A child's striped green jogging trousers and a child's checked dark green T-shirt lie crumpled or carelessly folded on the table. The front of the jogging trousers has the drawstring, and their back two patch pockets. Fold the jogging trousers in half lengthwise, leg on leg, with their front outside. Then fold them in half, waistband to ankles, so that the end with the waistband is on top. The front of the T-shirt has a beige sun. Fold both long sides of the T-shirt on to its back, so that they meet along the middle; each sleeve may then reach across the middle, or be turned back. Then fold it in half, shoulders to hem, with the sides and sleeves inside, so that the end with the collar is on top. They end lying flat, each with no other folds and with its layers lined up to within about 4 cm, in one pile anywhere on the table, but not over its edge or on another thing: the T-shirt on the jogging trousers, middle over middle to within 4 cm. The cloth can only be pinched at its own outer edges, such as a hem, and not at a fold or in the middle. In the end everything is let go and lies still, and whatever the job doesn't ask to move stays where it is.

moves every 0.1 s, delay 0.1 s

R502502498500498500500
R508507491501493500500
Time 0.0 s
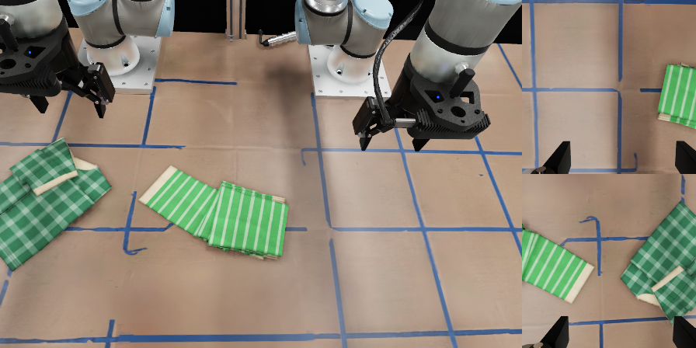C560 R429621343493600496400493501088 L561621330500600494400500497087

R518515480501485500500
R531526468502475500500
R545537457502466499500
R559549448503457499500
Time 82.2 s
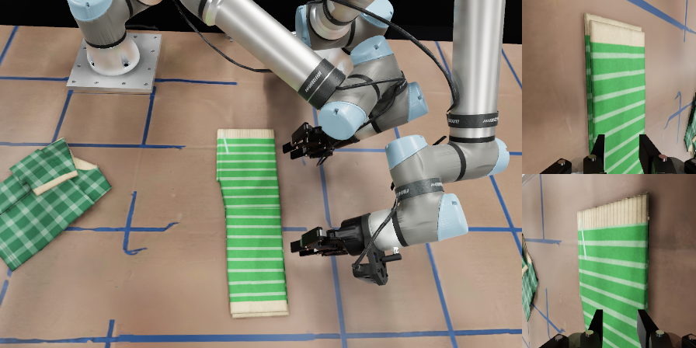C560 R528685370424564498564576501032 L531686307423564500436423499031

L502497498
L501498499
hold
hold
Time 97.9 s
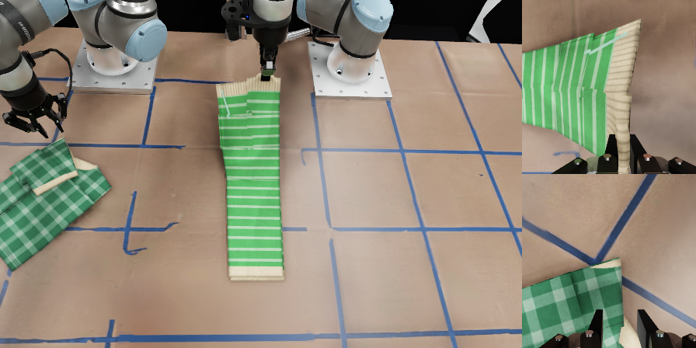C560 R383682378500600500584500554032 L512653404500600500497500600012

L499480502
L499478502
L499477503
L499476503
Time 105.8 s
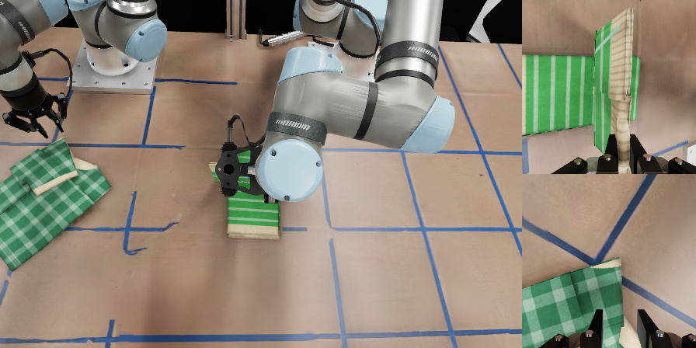C560 R383682378500600500584500554032 L514659341499585553498447585012

L502515484505500500490
L501516484505500501490
L501516485505500501490
L501517484505500501490
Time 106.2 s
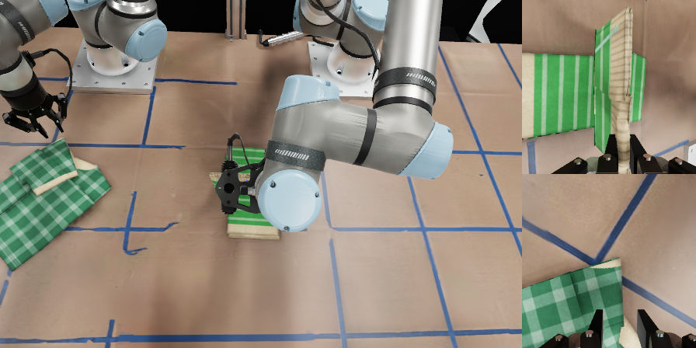C560 R383682378500600500584500554032 L514663337499582557498443582012

L501518484506500500490
L501519484506500500490
L501519484506500500490
L502518485505500500490
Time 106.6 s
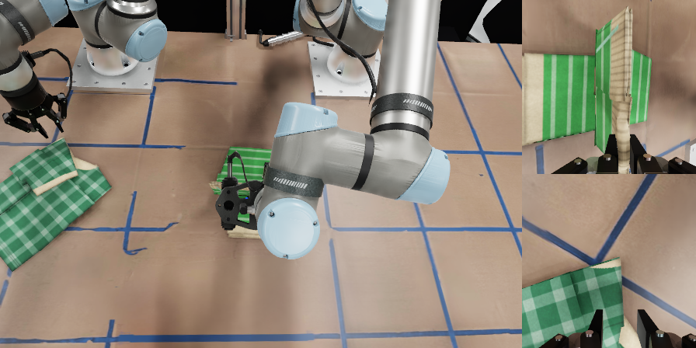C560 R383682378500600500584500554032 L514667333499580560498440580012

L502519485504500500490
L502519485504500500490
L501520486504499500490
L501520486504499500490
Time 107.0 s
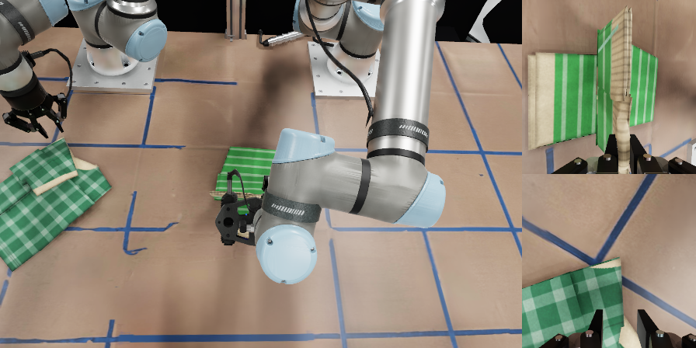C560 R383682378500600500584500554032 L514671330499578563498437578012

L501520486503499501490
L501521486503500501490
L502520486
L502520487502500500490
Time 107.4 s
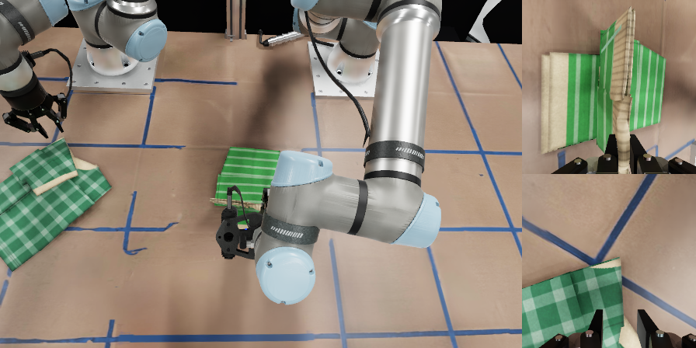C560 R383682378500600500584500554032 L514677327498576565498435576012

L502520487
L502521487502500500490
L502521487
L502520488
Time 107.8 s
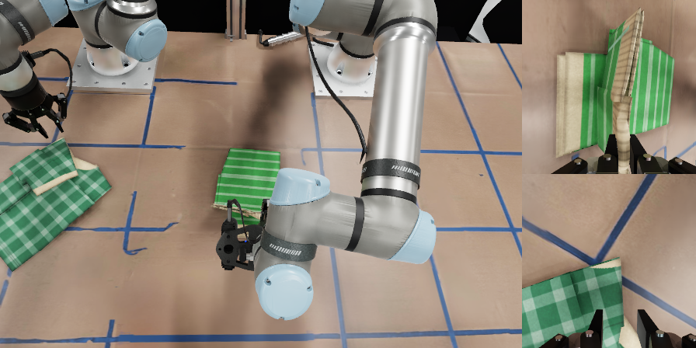C560 R383682378500600500584500554032 L514681323498575566498434575012

L502520488
L502519489
L502513492501500500514
L502507494501500500510
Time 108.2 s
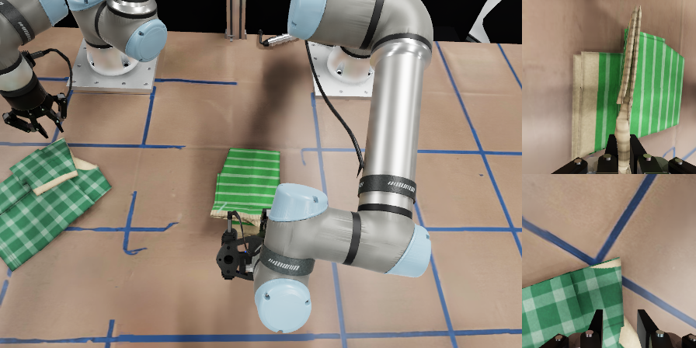C560 R383682378500600500584500554032 L514686321498574567498433574012

L501501496500500500520
L501496498500500500520
L501491497500500500512
L502487496500500500509
